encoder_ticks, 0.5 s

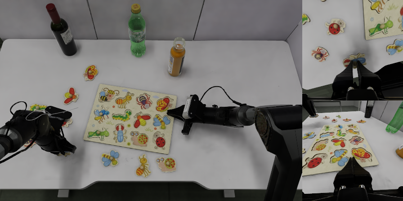R joints 8 130 -53 -78 -54 20, 361 -77 17, 23 85 -46, 96 -27 0, 0. L joints -8 86 -37 0 46 13, 214 282 61, -2 0 -100, -31 -95 1, 11. Camera 9 -3 847, 44 0 -90, 1 -100 1
2136,3523,1448,1163,1429,2276,0,1955,3026,1624,2048,2567,2191,11

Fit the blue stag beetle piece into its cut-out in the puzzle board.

2134,3525,1452,1162,1445,2276,0,1913,3034,1589,2051,2589,2746,0
